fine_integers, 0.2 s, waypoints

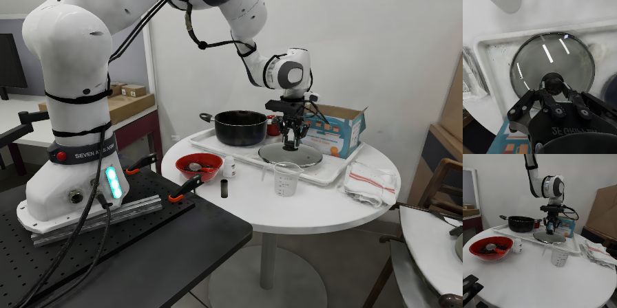R 695 -100 73, -3 -2 -100, 4 100 -2, 45. Camera -217 -611 482, 68 61 -40, 67 -74 0
69453,-10003,7339,-688,-31108,256,4546

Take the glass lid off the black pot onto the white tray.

70267,-10327,5977,-565,-31329,51,563
